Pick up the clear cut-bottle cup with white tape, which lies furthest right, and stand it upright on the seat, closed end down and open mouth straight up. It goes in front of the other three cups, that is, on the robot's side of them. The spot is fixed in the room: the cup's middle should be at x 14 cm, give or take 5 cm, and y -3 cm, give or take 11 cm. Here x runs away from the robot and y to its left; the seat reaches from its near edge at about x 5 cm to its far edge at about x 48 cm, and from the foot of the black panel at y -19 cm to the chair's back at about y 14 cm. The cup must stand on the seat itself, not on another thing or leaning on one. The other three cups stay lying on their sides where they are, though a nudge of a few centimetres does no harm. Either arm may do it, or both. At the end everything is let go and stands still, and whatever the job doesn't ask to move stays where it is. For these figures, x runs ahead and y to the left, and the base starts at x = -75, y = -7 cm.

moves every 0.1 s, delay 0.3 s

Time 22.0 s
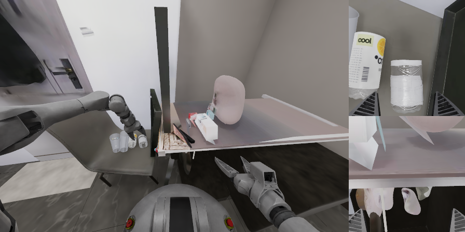C533 R571615332498539592600500503119e554561172 L434640392511597522592482535079e396528302 E500533

L507537506496501499500e538510527
L504519511
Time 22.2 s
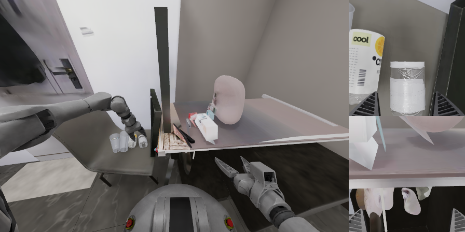C533 R571615332498539592600500503119e553561172 L434645393514598517591481536079e402530308 E500533

L504515504
L501509500499500501495
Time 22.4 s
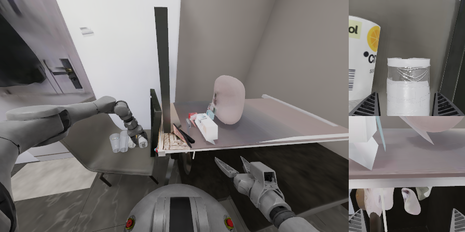C533 R571615332498539592600500503119e553561172 L436654393516598513591481537079e409532313 E500533

L499505499500500501495
L499502500500500501494
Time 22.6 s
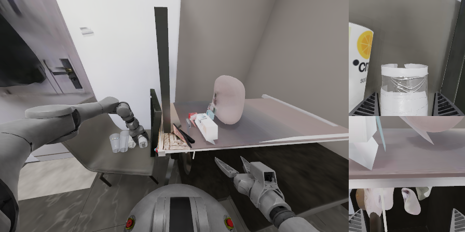C533 R571615332498539592600500503119e554561172 L437656395516598512591480537079e413534316 E500533

L497502501500500500494
L497501501500500500495
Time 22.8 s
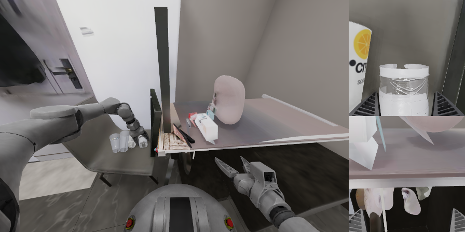C533 R571615332498539592600500503119e554561172 L437658395516598512591481537078e415534317 E500533

L498501500500500501494
L499501500500500501494
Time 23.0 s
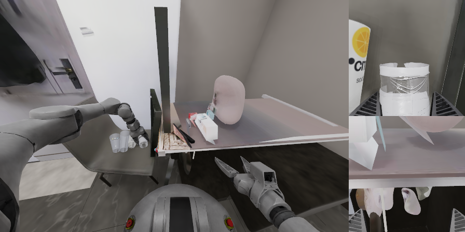C533 R571615332498539592600500503119e554561172 L437658395516598512591481537072e415535317 E500533

L499501502500500500494
L499501501500500500494
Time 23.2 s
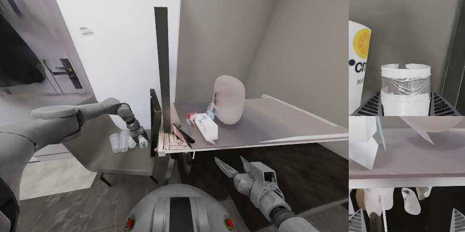C533 R571615332498539592600500503119e554561172 L437658395516598512591480537068e415535317 E500533

L500500499500500500495
L500500499500500500495
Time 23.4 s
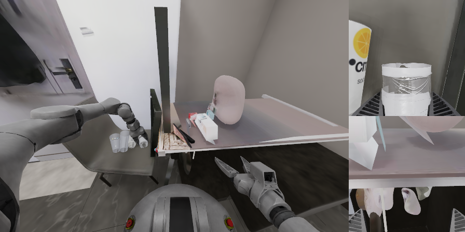C533 R571615332498539592600500503119e554561172 L437659395516598512591481537065e415535317 E500533

L499500500500500500507
hold
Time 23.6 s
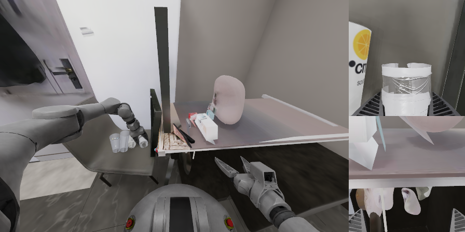C533 R571615332498539592600500503119e554561172 L437659395516598512591481537065e415535317 E500533

hold
hold
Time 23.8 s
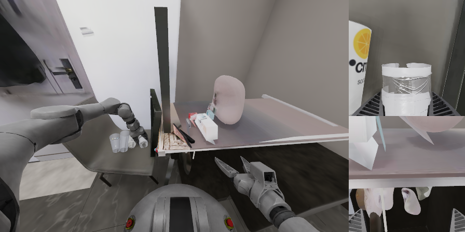C533 R571615332498539592600500503119e554561172 L437659395516598512591481537065e415535317 E500533

L500497500502500500500
L500494500503500501500
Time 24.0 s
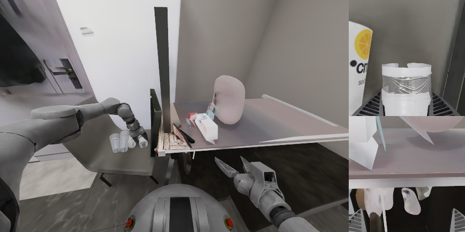C533 R571615332498539592600500503119e554561172 L437659395515598512591481537065e415535317 E500533

L497488500508499503500
L498482499512500504500
L495480495516499506500
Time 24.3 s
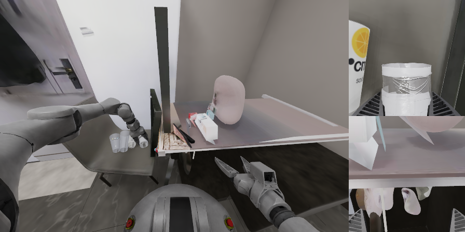C533 R571615332498539592600500503119e553561172 L437658395515598513591481536065e412534316 E500533

L496480492518499507500
L497483489519499507500
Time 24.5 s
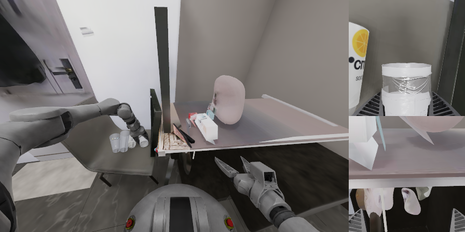C533 R571615332498539592600500503119e554561172 L438655395513597519592481534065e406533311 E500533

L498486488519499506500
L499490485518498506500e481502469
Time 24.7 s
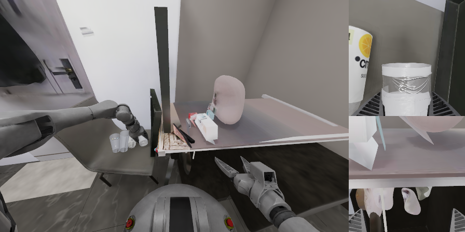C533 R571615332498539592600500503119e554561172 L438651394509595530593481532065e397532303 E500533

L498493483518498507500e486506475
L499489487519499506500
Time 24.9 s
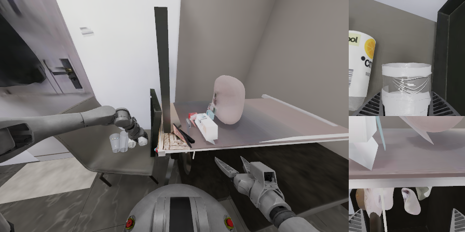C533 R571615332498539592600500503119e554561172 L438648393505591540594482530065e392532296 E500533

L499493484519499506500
L497499480518498506500
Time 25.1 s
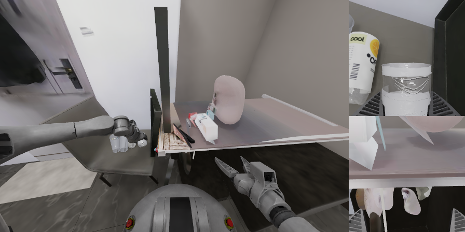C533 R571615332498539592600500503119e554561172 L437647390500586551594483528065e388533290 E500533

L498502478518499505500
L496504477517500505500
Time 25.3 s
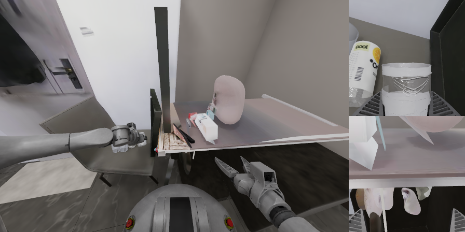C533 R571615332498539592600500503119e554561172 L437644389496577563595484526065e386535286 E500533

L494505476517500506500
L492506478516500506500
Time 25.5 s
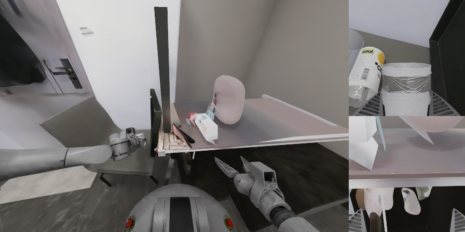C533 R571615332498539592600500503119e554561172 L436642386491564576596486523065e385541283 E500533

L491509477515500505500
L484517469514500506500
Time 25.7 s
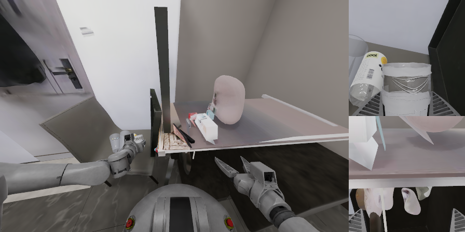C533 R571615332498539592600500503119e554561172 L435642382489553584597487521065e386547281 E500533

L480525459515501507500e507550457
L473529453516503507500e510546461
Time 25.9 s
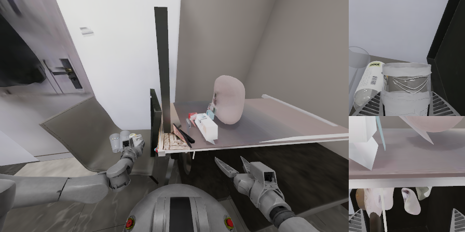C533 R571615332498539592600500503119e553561172 L434639381488541591598488518065e386553278 E500533

L471530455515504506500
L468516468515505506500
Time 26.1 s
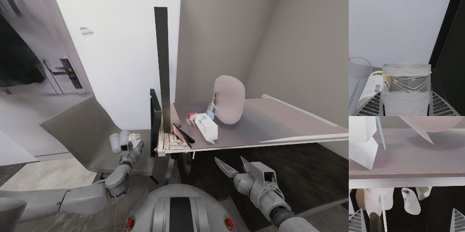C533 R571615332498539592600500503119e553561172 L433637381487532594598490517065e387559274 E500533

L467510474514505505500
L474505482510504503500e511522478
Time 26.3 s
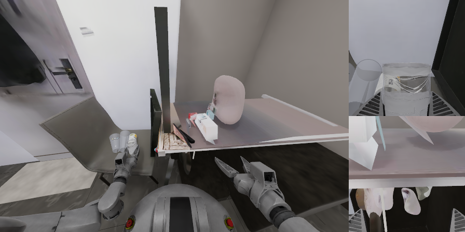C533 R571615332498539592600500503119e554561172 L427641372488519597599493514064e388568266 E500533

L484504488506503502500e508516478
L493510487
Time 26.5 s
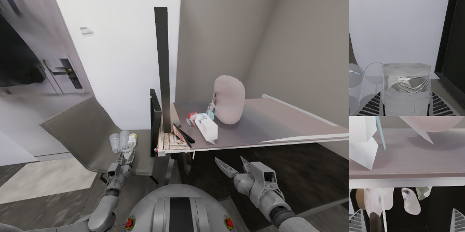C533 R571615332498539592600500503119e554561172 L419645365492505600600498509064e392576261 E500533

L498506493
hold
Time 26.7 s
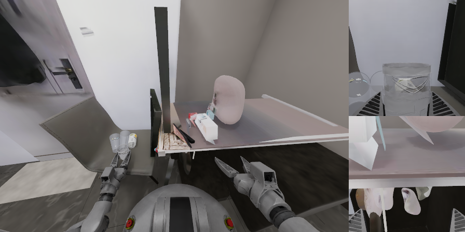C533 R571615332498539592600500503119e554561172 L415644363494497600600500506064e394580258 E500533

hold
L499498500
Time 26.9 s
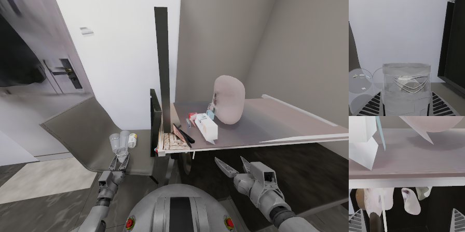C533 R571615332498539592600500503119e554561172 L414646361495498600600500505064e395581256 E500533

L499498500
hold
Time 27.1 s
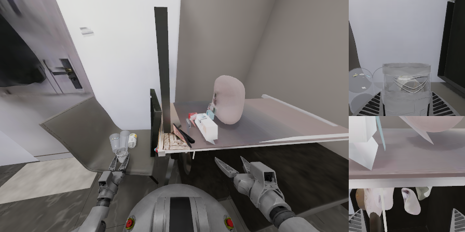C533 R571615332498539592600500503119e554561172 L414646361495498600600500505064e395581256 E500533

hold
hold
L500503500
